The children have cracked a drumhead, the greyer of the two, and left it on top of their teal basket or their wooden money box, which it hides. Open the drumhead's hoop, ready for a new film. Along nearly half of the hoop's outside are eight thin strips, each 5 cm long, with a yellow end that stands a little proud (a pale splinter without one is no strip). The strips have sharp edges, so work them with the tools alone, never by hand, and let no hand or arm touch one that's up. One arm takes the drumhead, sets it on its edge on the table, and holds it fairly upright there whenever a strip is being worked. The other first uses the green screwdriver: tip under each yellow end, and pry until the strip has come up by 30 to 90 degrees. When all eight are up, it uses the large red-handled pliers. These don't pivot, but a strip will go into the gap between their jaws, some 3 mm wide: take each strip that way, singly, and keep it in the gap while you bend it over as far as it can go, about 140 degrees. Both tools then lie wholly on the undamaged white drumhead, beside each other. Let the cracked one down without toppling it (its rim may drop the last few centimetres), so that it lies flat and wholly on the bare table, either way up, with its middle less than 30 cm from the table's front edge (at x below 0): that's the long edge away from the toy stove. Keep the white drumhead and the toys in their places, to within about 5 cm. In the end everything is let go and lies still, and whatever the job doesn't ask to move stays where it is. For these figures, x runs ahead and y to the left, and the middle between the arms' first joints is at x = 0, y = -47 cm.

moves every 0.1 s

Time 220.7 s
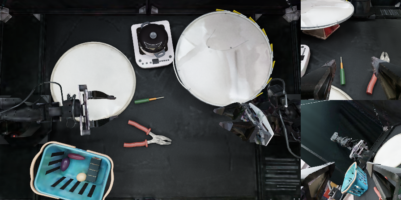C585 R548651249403490522496416446056 L478675259597522508509497400048

R504513501481510501500 L516515505501499503500
R504512501482511501500 L515515506501498503500
R504509501483513502500 L515515506501498503500
R504508499483513502500 L515514505500499502500
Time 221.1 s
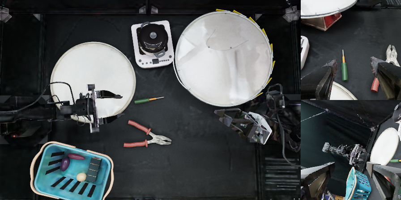C585 R550657251408497538490406468056 L482684261595529510511498401047

R504509498484514502500 L514514505500499502500
R504510499484515502500 L514513505501499502500
R504511499485516502500 L514513505501499502495
R504512499486516502500 L514512505501499502495
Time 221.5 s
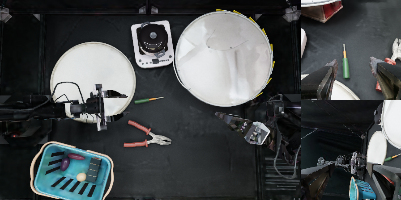C585 R552661252417505555488401490056 L486691262593534511513498401043

R504513499488518502500 L514511505500499502500
R505514499489519501500 L513511505500499502500
R505515498491519501500 L513510505500499502500
R505517498492520501500 L513510504501500501500
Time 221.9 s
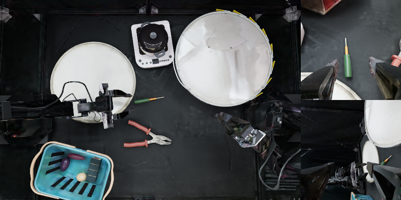C585 R554666253430512570488401505056 L489697264591539512514498401042

R506517499494521502500 L513510504501499502500
R506518501495522502500 L513510505501499502500
R506519503497523501500 L513508504500500501500
R506519503499523501500 L512509504500500501500
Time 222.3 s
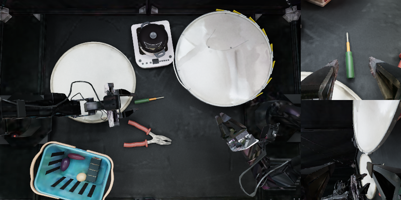C585 R557674252453516587492401514056 L492705265589544513515499401042

R507520503502523502500 L511506504500499501500
R507520502503523502500 L510503502
R507521503505523501500 L509501502501500500495
R506519503506521501500 L509499501501500499495
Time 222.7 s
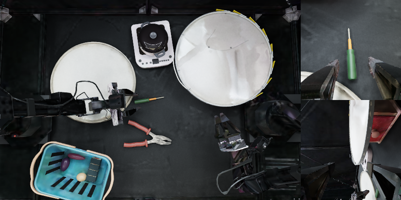C585 R560682253477510597496401510056 L494709266587547513516499401039

R504513503505515501500 L507496501
R503509503505511501500 L506495500
R503508504505510501500 L506494500501501498500
R503507504504510501500 L507494500
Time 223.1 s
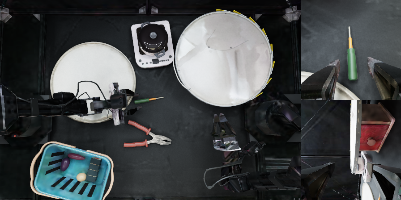C585 R561687253491503600497400503056 L495711267587547514516499401038

R502506504503508502500 L506494501501500499500
R501503503502505502500 L505493501
R500500505501503501500 L506492501
R500499508 L506493500
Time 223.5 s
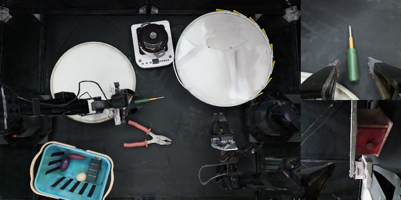C585 R562689254496500600498400500056 L495712267586549514516499401038

R500498510500503501500 L506494500
R500499510 L506494500
R500498507 L506492501
R500498505 L506491500
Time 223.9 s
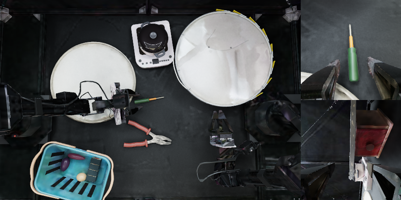C585 R562689256499500600498400500056 L496713267586549514516499401038

R500497504 L506490500
R500497504 L505490500
R501497504 L505490500
R501497503 L504490500
R500497502 L504491500
R500497502 L503492499
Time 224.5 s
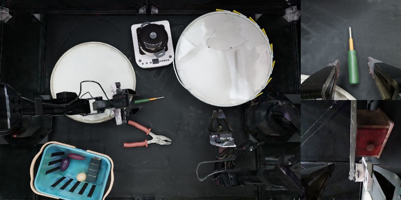C585 R562689256499500600498400500056 L497712267587548514516499401038

R500498501 L502493500
L501496500
hold
hold
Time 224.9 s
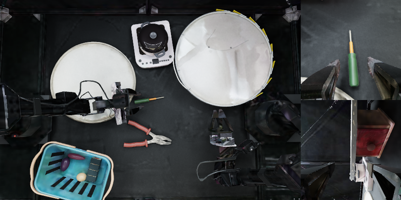C585 R562688257499500600499400500056 L497710267587546514516500401038

hold
R501500503 L503502501
R501500505 L505503501
R500500507 L506505501499499501500
R499500507 L506508501
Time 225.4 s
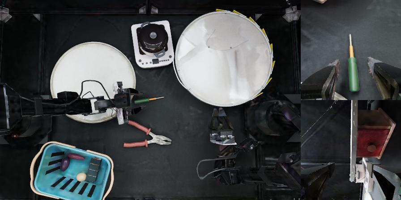C585 R562688258499500600498400500056 L499709267588545514516500401038

R500500507 L505510501
R500500506 L505510501
R499500507 L504511501
R499500508 L504511502
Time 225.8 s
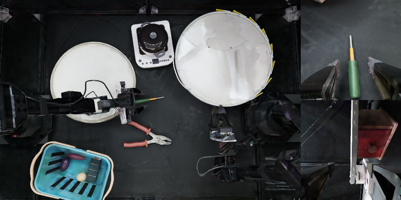C585 R562688261499500600498400500056 L501711268588546514516499401038

R499500507 L503510501
R500501506 L501511501
R500501507 L500512501
R500500506 L499511501
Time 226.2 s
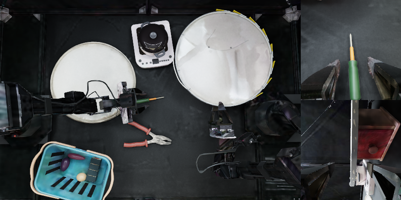C585 R562688263499500600499400500056 L502714268588546514516499401038

R499500507 L498512500
R500500507 L499512501
R500500507 L498511501
R500500506 L499511501
